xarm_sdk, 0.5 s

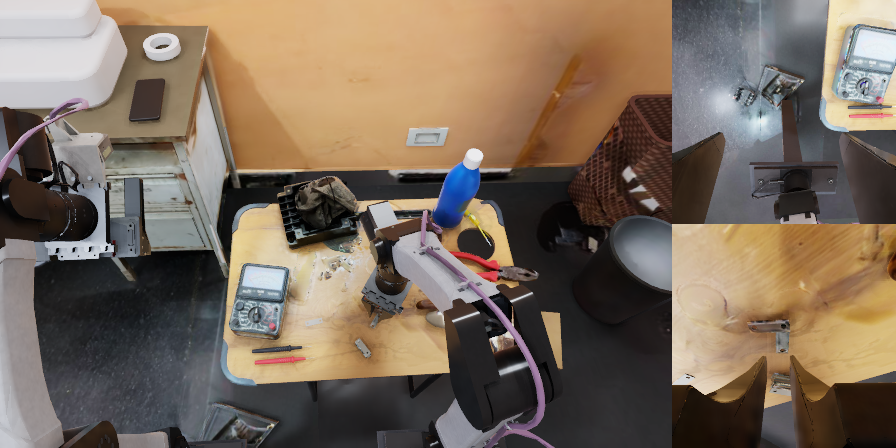R 250 -131 33, 0 0 -100, -55 -83 0, 17. L 278 267 304, 46 -3 -89, -1 -100 3, 87. Camera -7 -30 847, 49 -3 -87, -5 -100 1
right.set_servo_cartesian([250.1, -131.0, 32.6, 179.7, 0.1, -33.6])
right.set_gripper_position(163)
left.set_servo_cartesian([278.4, 266.5, 303.7, 178.3, -27.2, 0.3])
left.set_gripper_position(850)

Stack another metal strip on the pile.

right.set_servo_cartesian([249.4, -134.1, 23.8, 180.1, 0.3, -34.5])
right.set_gripper_position(160)
left.set_servo_cartesian([278.4, 266.4, 303.8, 178.3, -27.2, 0.3])
